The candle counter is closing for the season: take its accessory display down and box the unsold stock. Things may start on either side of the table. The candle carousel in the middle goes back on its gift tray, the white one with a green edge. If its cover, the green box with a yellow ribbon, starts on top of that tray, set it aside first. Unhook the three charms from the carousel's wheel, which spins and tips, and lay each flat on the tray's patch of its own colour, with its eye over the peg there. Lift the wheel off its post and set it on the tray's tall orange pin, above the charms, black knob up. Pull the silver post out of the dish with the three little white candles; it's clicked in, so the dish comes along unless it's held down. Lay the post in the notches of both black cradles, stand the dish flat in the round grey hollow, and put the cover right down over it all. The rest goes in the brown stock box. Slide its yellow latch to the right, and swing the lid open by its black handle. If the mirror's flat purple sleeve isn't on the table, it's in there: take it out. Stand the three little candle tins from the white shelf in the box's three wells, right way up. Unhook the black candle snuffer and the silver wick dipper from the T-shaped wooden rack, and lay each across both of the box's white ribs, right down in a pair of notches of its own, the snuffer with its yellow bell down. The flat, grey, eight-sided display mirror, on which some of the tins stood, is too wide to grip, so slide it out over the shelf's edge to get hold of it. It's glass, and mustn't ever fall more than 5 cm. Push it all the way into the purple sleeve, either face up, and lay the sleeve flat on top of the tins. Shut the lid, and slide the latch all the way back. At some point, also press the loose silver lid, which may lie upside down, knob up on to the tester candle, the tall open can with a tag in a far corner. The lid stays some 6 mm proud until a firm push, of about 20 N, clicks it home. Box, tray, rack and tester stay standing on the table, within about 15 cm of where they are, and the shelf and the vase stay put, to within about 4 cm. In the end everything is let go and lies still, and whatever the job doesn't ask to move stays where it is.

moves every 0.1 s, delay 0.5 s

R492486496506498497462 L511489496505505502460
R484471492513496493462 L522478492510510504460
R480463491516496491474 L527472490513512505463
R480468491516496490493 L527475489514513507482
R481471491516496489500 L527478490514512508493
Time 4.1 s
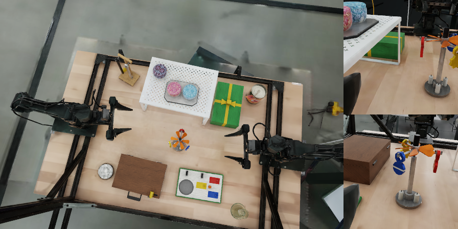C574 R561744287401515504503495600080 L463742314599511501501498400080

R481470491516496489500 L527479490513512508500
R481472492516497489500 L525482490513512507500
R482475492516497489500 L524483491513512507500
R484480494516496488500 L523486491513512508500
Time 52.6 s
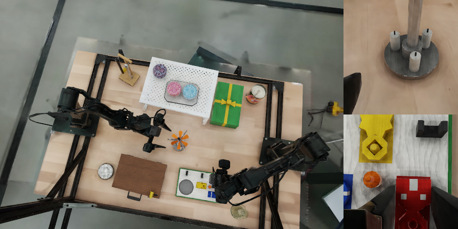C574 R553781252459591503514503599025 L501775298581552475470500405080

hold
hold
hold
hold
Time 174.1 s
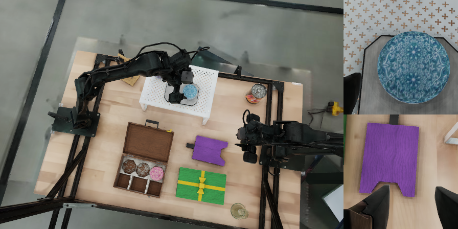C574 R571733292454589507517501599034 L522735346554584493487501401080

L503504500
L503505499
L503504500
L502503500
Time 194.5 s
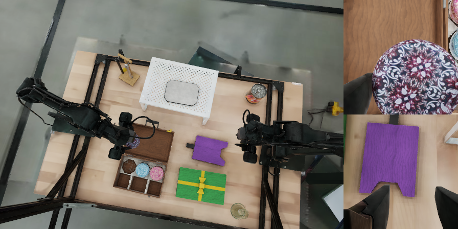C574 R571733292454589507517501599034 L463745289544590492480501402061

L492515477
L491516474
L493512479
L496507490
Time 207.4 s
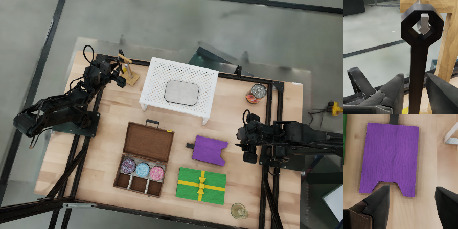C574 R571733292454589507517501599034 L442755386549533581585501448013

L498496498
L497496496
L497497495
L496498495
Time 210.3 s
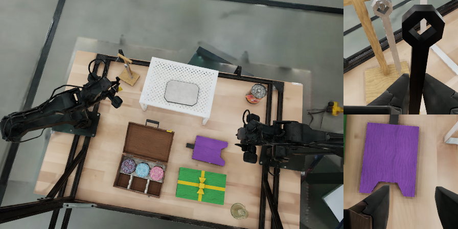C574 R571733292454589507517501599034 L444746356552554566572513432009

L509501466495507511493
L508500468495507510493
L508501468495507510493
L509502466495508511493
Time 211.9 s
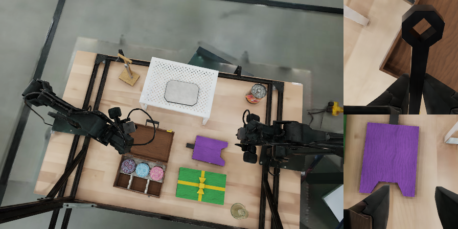C574 R571733292454589507517501599034 L458749301526593527524520405009

L508509468496507510492
L508510468495507510493
L508510467495508510493
L508511467496508510493
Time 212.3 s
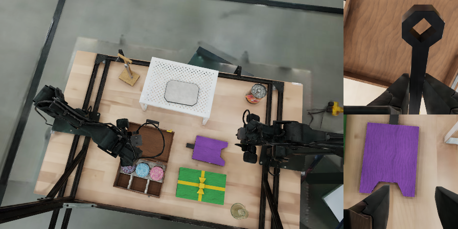C574 R571733292454589507517501599034 L462751288514597519512517402009

L508511467496508510493
L508512466495507511493
L508512467495507511493
L507514467495508510493
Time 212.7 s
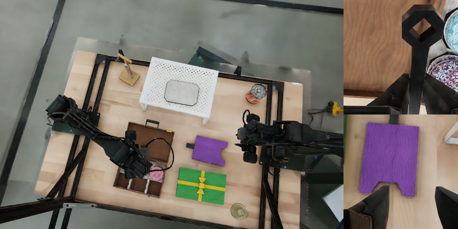C574 R571733292454589507517501599034 L465755277503599512501512401009

L506514470496507510493
L506512475497506508493
L505508481497505506493
L503510489499503505493
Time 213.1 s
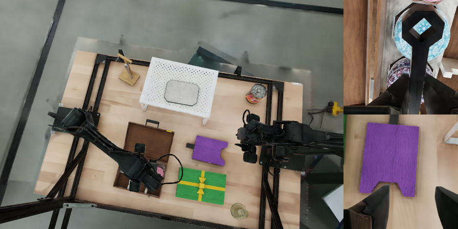C574 R571733292454589507517501599034 L469761262488599505489504401009

L501512495501501504493
L501512498502500503492
L501510499
L501508499501500502492
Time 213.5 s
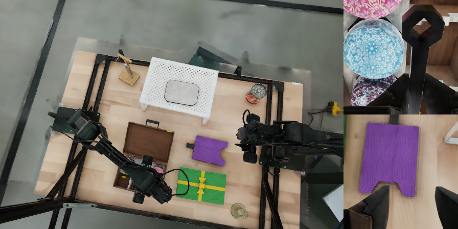C574 R571733292454589507517501599034 L471766252477597502480497402009

L500506499
L501505499501500501493
L500505499
L500505499501500501492
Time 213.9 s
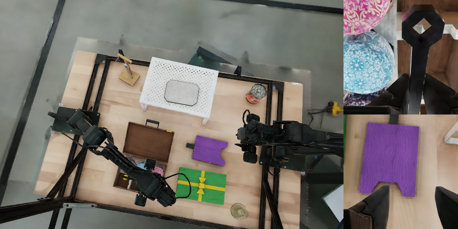C574 R571733292454589507517501599034 L471770250473596504478498402009

L500505499
L501504499
hold
hold
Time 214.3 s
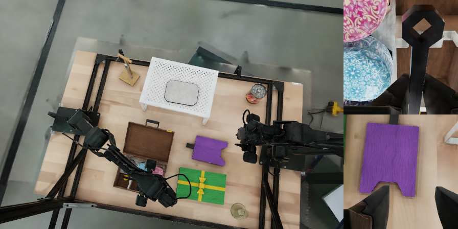C574 R571733292454589507517501599034 L471772250471596504478498402009

hold
hold
L500502501501500502493
L500505501
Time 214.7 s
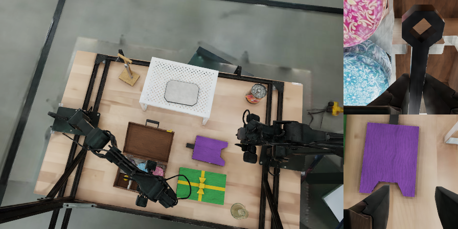C574 R571733292454589507517501599034 L471774250471595505478499402009

L500506501502501502493
L499504501
L501504500
L499505501
L500505500
L500504500
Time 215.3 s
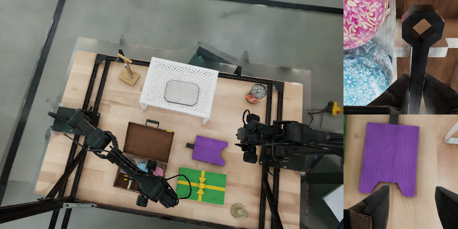C574 R571733292454589507517501599034 L471775250469595506479499402009

L500502500501500501514
L500502500501500501507
hold
hold
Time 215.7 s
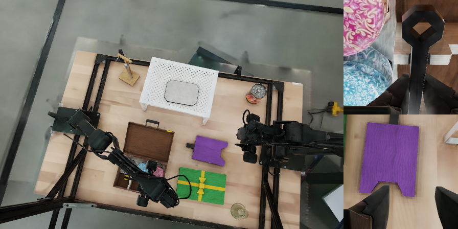C574 R571733292454589507517501599034 L471777250468595507478500402009

hold
hold
hold
hold
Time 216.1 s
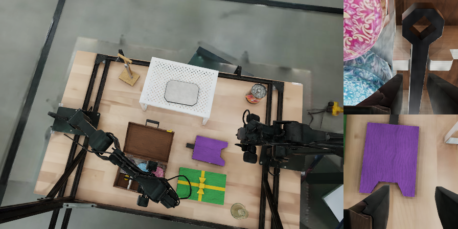C574 R571733292454589507517501599034 L471777250467594508478501402016

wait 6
L499482503497499496500
L499465505494499492500
L498468517498496488513
L495481529502493487513
L495491529504493489508
L496491529504493490500
L495492532505492489500
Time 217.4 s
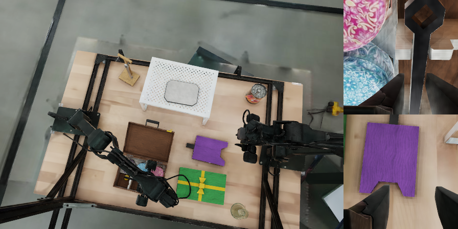C574 R571733292454589507517501599034 L471773251470595506478499402016

L495494531505492490500
L495494531505492490500
L494493533505492489500
L495493530504493490500
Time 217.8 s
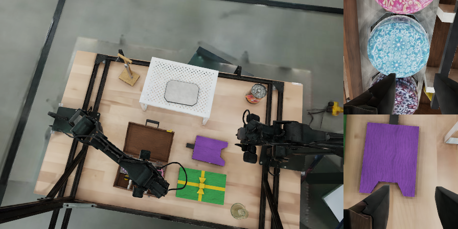C574 R571733292454589507517501599034 L469764261487599506487505401028

L496493530504492489500
L494494533505492489500
L495495530505492490500
L495495530504492490500
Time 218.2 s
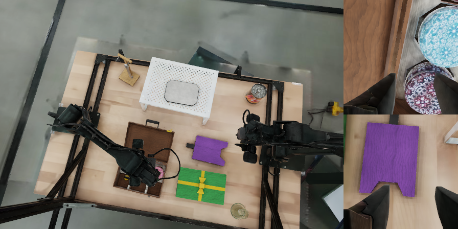C574 R571733292454589507517501599034 L467762273498599512498512401028

L494494534505492489500
L495495530504493490500
L495496530505493490500
L495495533505492488500
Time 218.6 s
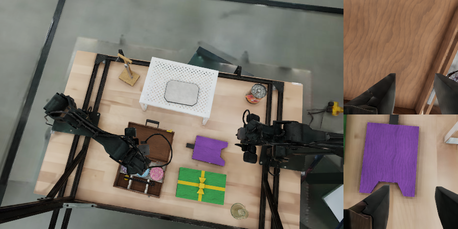C574 R571733292454589507517501599034 L465759287513597521512519403028

L495496530505492490500
L495496530505492490500
L494495533505492488500
L495496530504493489500
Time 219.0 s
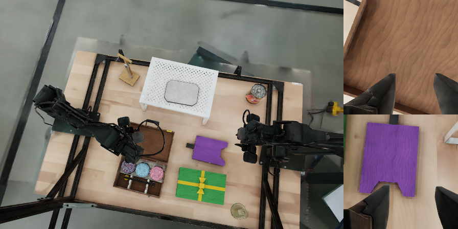C574 R571733292454589507517501599034 L462757299524593528525522406028

L495496530504493490500
L494496533505492489500
L494497530505492490500
L494497530505492490500
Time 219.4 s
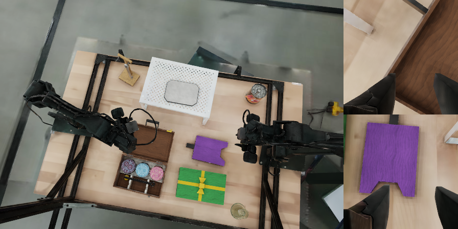C574 R571733292454589507517501599034 L460755312534586538539524411028

L494497533505492489500
L495497530504493490500
L495497530505493490500
L494497533505492489500
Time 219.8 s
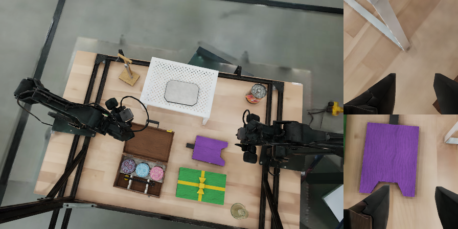C574 R571733292454589507517501599034 L458753323541579546550523417028

L494498530505493490500
L494498529505493490500
L494498533505492488500
L494499530504493490500
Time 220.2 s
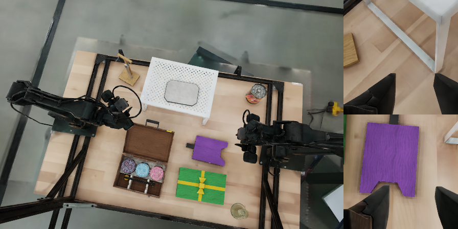C574 R571733292454589507517501599034 L456752336547568556563520425028

L495498529505494490500
L494499529505493490500
L494499529505493490500
L497499516503496494500
